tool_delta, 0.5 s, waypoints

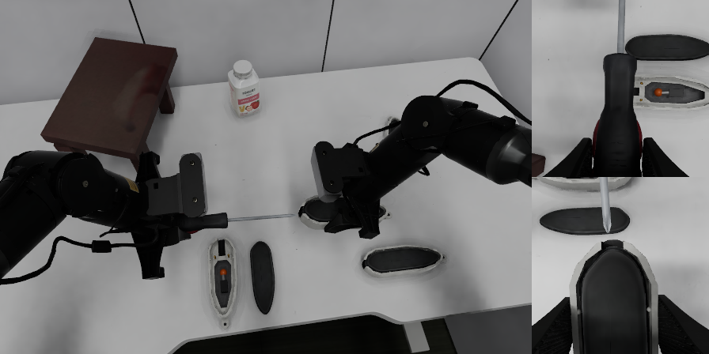R 99 541 268, -43 90 -5, -8 2 100, 50. L -122 513 234, 31 92 23, 12 21 -97, 32. Camera 693, 0 86 52, 100 0 0

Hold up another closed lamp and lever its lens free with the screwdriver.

R502496504502499498486 L502502500499500500486
